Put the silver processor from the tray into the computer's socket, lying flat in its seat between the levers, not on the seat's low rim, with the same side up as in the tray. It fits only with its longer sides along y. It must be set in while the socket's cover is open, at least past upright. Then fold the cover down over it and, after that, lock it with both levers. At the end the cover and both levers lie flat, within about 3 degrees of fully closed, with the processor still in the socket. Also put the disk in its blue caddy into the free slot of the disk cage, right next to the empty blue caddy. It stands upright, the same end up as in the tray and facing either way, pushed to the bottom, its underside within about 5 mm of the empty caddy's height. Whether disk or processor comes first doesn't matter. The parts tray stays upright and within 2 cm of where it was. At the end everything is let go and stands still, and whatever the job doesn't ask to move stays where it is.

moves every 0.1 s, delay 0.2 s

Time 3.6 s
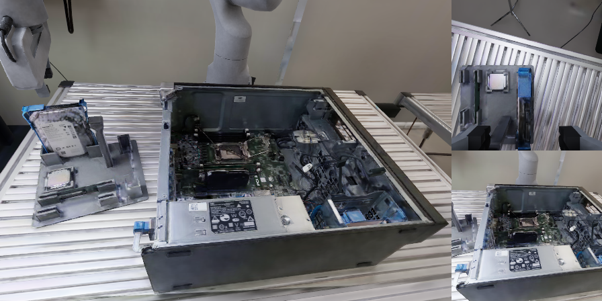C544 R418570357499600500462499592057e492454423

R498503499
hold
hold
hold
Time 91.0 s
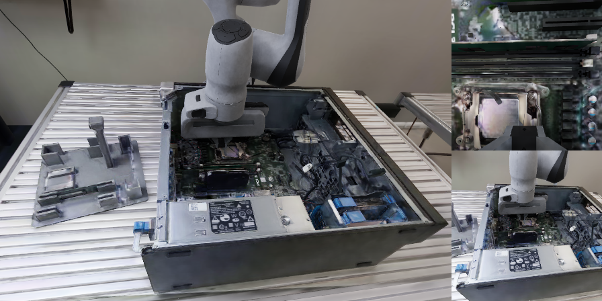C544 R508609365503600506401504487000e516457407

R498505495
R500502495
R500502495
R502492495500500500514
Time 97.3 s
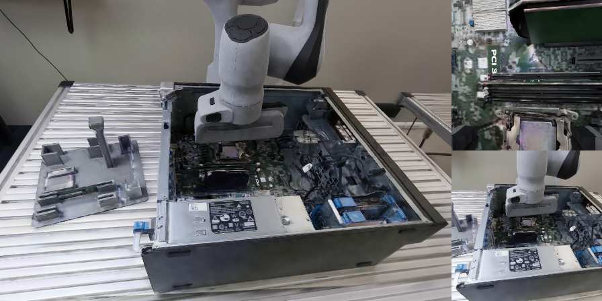C544 R518604358510599507401511487077e519456411

R493518493
R494516493
R495514492
R496512492
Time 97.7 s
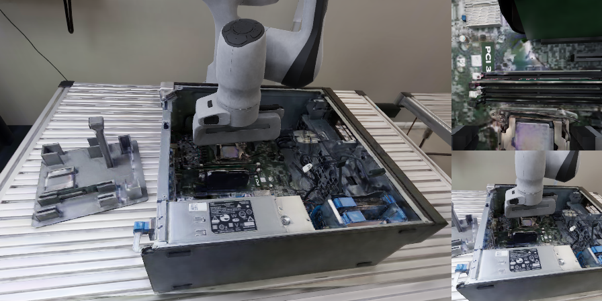C544 R517606358510599507401511487077e519457409

R497511491
R497511491
R497511492
R498508492
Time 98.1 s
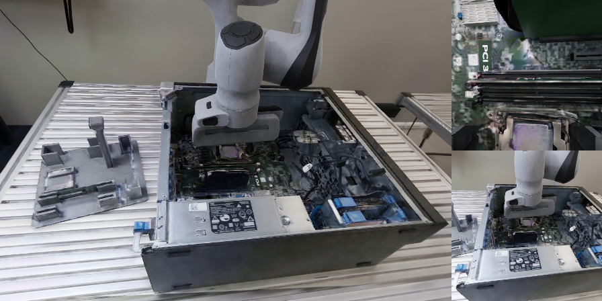C544 R516607358510599508401511488077e520458407

R499505492
R500500492
R501498497
R500498505
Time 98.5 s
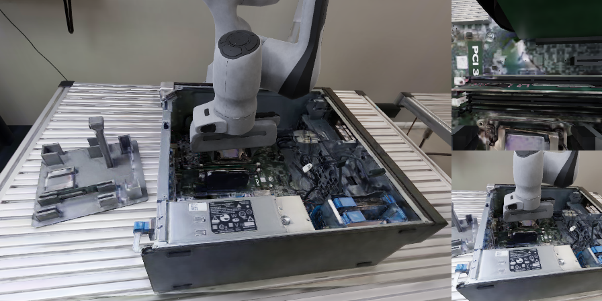C544 R516609355509599507402510486077e520459404

R500498509
R500499509
R500498509
R500498508
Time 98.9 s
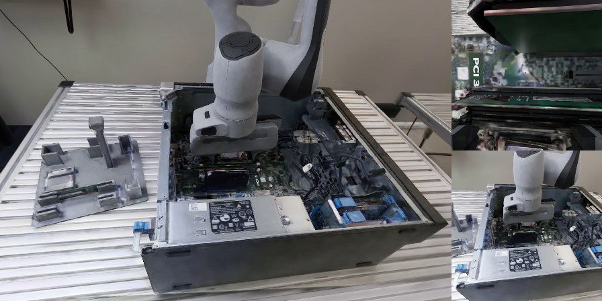C544 R516609354509599507402510486077e520460403

R500497505
R501496503
R501496501
R501496500
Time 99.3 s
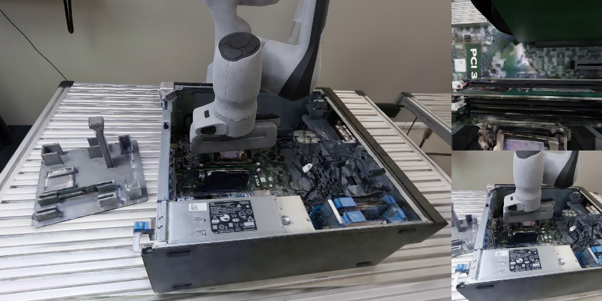C544 R515610356509599508401510486077e520460403

R501496500
R501497500
R500498500
hold
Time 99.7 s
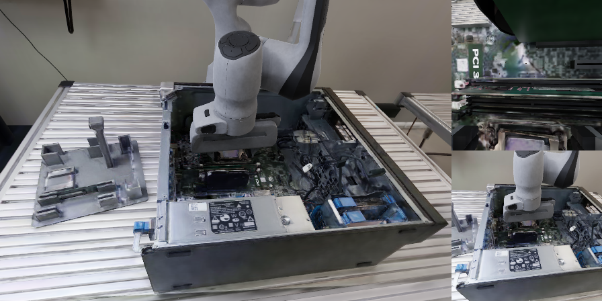C544 R516609356510599508402511486077e520459404

hold
hold
hold
R499503500
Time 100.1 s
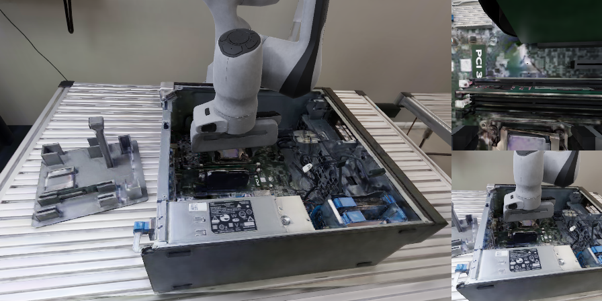C544 R516609356510599508402511486077e520459405

R498505500
R498507500
R498509500
R499509500
R499510499
R499511499
R499512499
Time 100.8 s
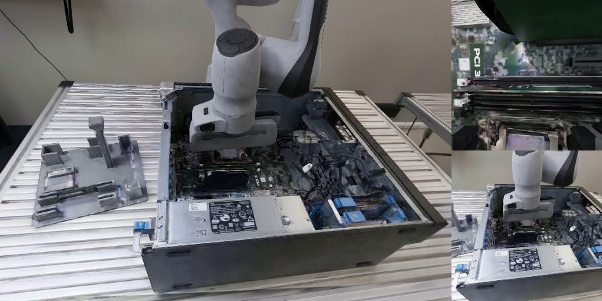C544 R515609357511599508401512487077e520459405

R499513498
R499514498
R499514497
R499514496
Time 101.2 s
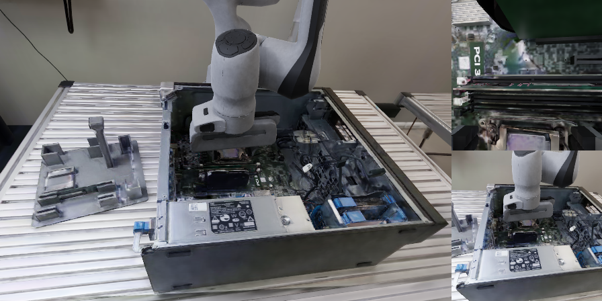C544 R516609357511599508402512487077e519459404

R499513496
R498512495
R498511495
R498511494
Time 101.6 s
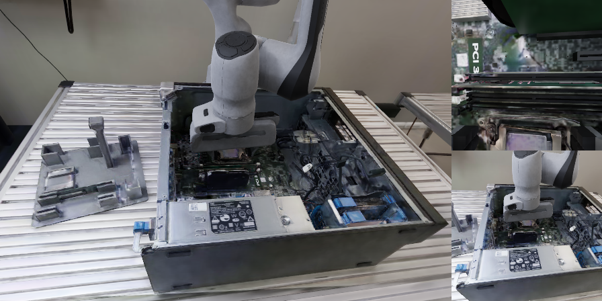C544 R516610358511599508402512487077e519460403

R499511494
R499510495
R500508495
R500505495
